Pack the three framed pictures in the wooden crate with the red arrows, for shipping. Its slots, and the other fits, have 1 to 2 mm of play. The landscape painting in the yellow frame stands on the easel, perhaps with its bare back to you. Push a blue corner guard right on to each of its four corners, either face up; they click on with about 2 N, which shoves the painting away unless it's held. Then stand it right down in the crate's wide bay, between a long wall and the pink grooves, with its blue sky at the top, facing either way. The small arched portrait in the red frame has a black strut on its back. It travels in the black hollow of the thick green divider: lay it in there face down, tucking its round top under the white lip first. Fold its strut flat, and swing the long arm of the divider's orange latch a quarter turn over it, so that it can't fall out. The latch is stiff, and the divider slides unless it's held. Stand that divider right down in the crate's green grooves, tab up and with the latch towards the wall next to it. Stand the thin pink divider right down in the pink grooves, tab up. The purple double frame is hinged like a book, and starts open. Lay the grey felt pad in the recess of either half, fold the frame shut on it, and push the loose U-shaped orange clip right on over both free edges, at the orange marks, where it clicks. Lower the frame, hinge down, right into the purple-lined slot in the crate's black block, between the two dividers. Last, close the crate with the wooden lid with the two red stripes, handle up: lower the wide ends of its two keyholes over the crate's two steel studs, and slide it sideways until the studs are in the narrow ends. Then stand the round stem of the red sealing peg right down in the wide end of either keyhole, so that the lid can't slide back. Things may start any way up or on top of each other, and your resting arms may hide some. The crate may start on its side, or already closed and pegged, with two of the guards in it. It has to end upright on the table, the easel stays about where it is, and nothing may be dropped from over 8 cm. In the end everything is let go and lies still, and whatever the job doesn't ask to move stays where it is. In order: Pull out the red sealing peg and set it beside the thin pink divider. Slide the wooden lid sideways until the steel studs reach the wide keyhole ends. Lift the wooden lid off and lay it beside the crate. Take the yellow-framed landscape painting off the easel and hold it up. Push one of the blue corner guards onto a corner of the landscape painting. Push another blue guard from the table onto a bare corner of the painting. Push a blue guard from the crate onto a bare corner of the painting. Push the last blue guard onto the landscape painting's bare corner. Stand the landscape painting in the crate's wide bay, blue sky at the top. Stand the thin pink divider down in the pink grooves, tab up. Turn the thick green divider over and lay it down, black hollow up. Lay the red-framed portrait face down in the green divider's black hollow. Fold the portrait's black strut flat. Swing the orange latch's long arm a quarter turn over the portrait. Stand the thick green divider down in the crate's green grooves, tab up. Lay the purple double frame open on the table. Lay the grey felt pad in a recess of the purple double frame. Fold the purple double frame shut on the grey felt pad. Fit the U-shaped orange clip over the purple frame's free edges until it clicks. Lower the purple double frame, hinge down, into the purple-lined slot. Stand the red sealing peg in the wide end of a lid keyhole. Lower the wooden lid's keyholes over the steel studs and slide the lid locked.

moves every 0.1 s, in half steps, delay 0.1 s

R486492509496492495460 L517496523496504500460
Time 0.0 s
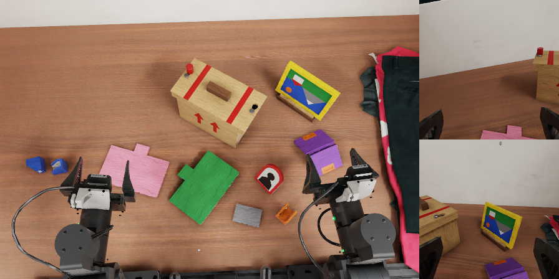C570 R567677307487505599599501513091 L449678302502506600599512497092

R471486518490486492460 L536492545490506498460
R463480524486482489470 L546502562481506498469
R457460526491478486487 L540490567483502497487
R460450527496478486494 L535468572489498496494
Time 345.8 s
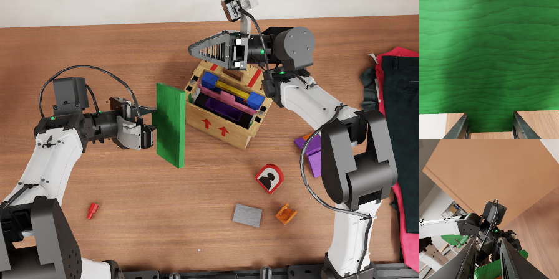C570 R493647348402486489483574564023 L475684332582544537498566425036

R489508534478508506500 L521430550498504453490
R491510533486510504500 L518446549488502450490
R492512530491508504500 L516452563491500447490
R492512530493508503500 L518462562480500447490
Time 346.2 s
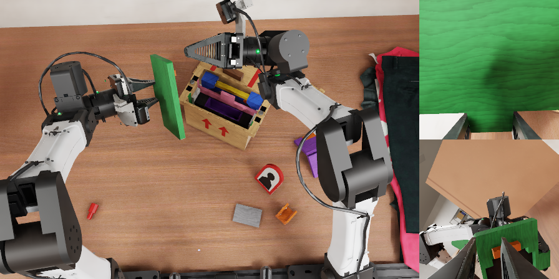C570 R492647349402484491482581557023 L476673349588515544517578440036

R492514526493506503500 L517488547462504451490
R494514516494504501500 L513490542462502460490
R495508509 L509482542470502468490
L505468544480500476490
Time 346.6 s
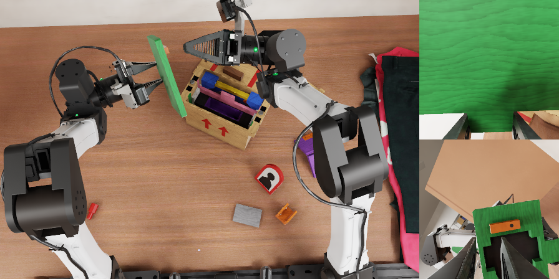C570 R492649352402483495483582554023 L479674355590501543530569434036

L503466534488500484490
L504468531494498487490
L502472532497498488490
L503476534498496490490
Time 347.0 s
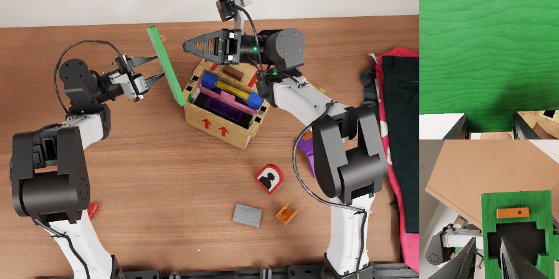C570 R491648352402483495483582554023 L479673359591496542535562430036

L503476534498496490490
L501474535502496490490
L500472538502494490490
L499476536499492489490
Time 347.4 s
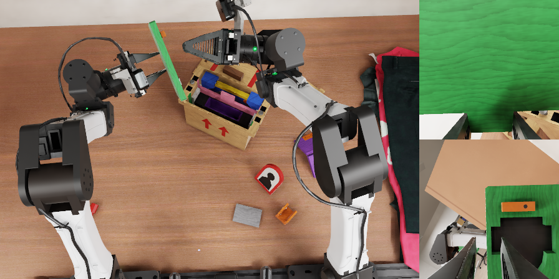C570 R491648352402483495483582554023 L480673361591493540536559428036

L498474529501492493490
L497472526504492494490
L496470524505492497490
L495470522505492497490
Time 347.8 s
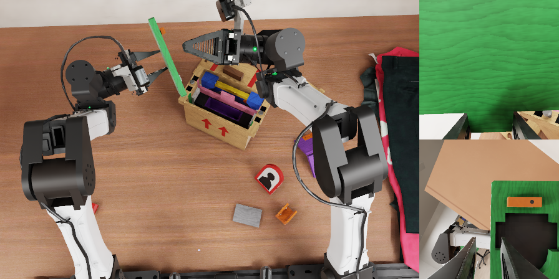C570 R491648352402483495483582554023 L481673363591491541538557427036

L497472521505494497490
L497470521508494498490
L497478517505494497490
L498488510
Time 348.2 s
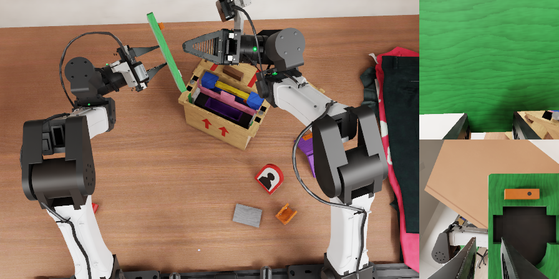C570 R491648352402483495483582554023 L480671365590490542540558429036

L498494505
L499496503
hold
hold
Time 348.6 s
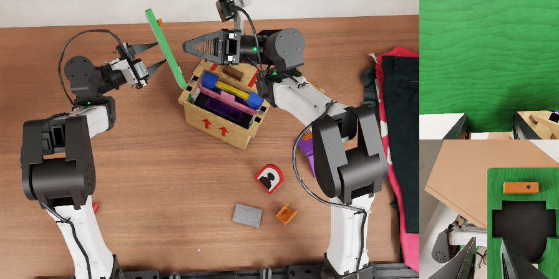C570 R491648352402483495483582554023 L480670365589489544541558430036

hold
hold
R491500500
R480498500
R471496498
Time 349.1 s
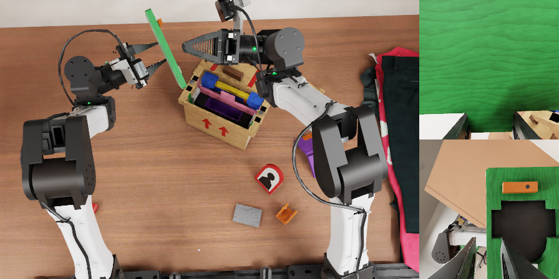C570 R490649352401484494483583553023 L480670366589489544541558430036

R469494499
R477492502505504502500
R483492506505506502500
R486492509503506503500
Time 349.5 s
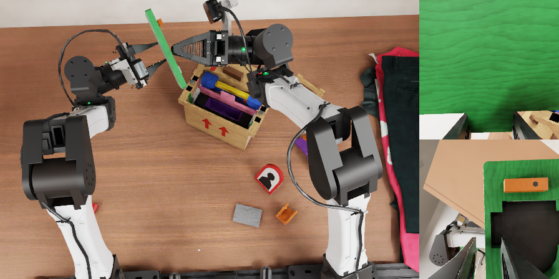C570 R485649351401485492483583553023 L480670366589489544541558430036

R485490507503506503500
R487490506503506503500
R488492508503506503500
R490490507503506503500
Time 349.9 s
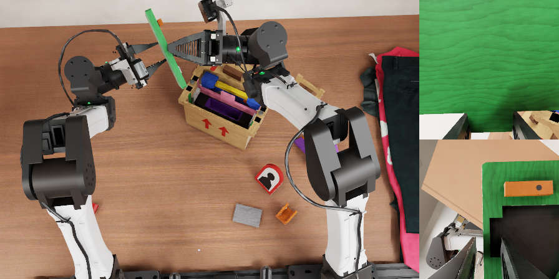C570 R483648351401485493483583553023 L480670366589489544541558430036

R494492507
R496496506
R497496503
R497496503
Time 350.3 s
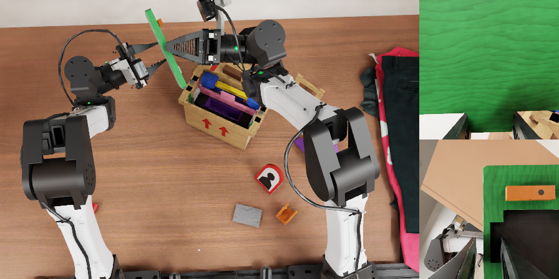C570 R482648351401485494484582555023 L480670366589489544541558430036

R497496503
R497496503
R499496503
hold
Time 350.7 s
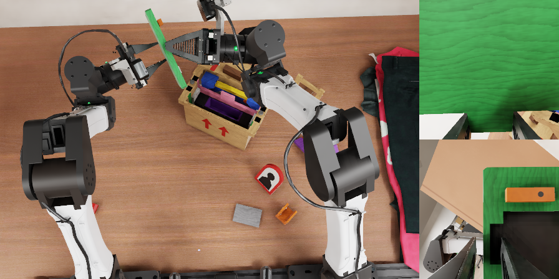C570 R482648351401484494484582555023 L480670366589489544541558430036

hold
hold
hold
R500498500500498500477
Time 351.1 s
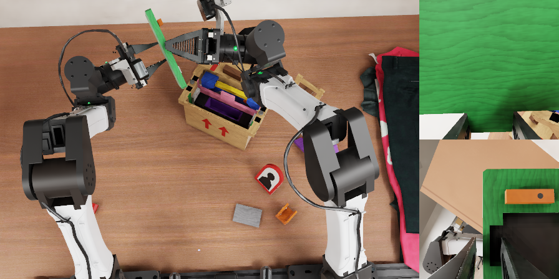C570 R482647352401484495484582555023 L480670366589489544541558430036

R500498500500498500477
R500502500500498500494
hold
hold
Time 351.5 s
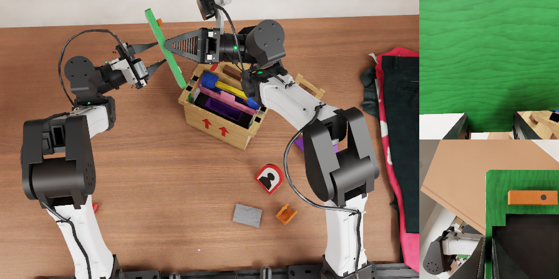C570 R482647352401484495484582556006 L480670366589489544542558430036

hold
hold
hold
L502500499501500502526
L502500499500500500526
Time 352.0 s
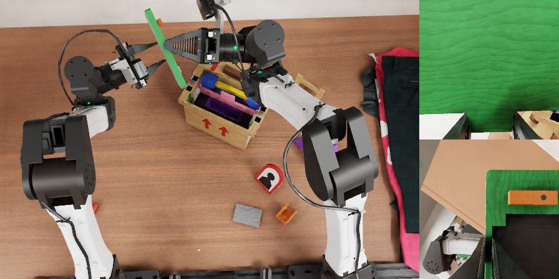C570 R482647352401484494483581556006 L480670366589489544542558430037

L502498499500500500521
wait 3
L491508495496498500500
L481520493493498499500
L473520488493498499500
L468520484493498499500
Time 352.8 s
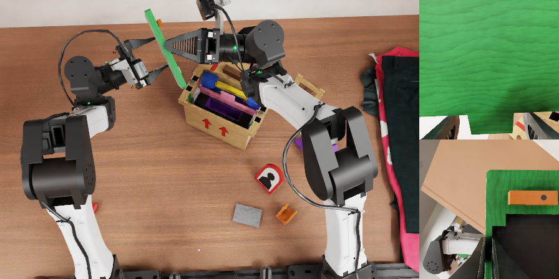C570 R482647352402484494483582555006 L480670365589489544541558430060

R503496492 L454522477493498499500
R507492486499500498496 L445522472490498498500
R511500466503500492496 L445522472488498497500
R517508446509500485496 L453522475488500497500
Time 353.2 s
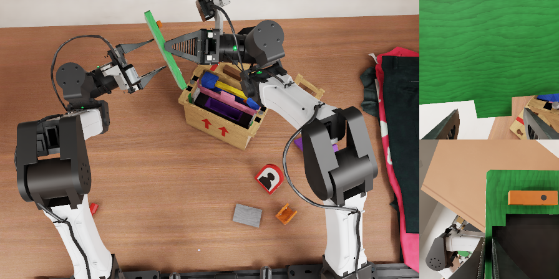C570 R482649351401485494484584552006 L475671363589489544541560431060

R523496421526498479496 L463512467486494498500
R525474402545496479496 L465506459481488498500
R522456410558494487496 L471496461486486498500
R518466410567492487496 L463486449490478502500
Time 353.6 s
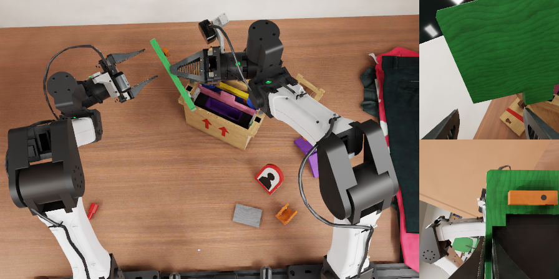C570 R484658343400502494499590543006 L470674358588492546543553427060

R517494413561492480496 L454504438483472501500
R514502430554494484496 L456510448487472501500
R511504433559494484496 L452514449486470504500
R512512431556494478496 L451524441478468501500
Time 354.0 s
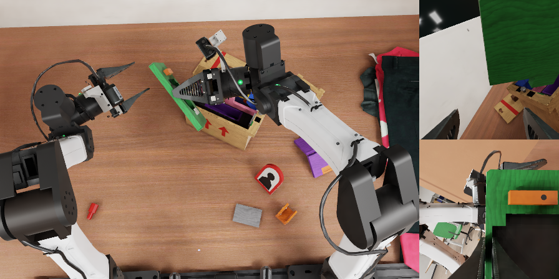C570 R486660331402517490509583555006 L466674349584497555550546427060

R511506438550494484495 L455516446484472503500
R507510439552492483495 L455514446486470504500
R509522434546494476496 L452524439480468505500
R510522440539494480496 L457526445482472504500
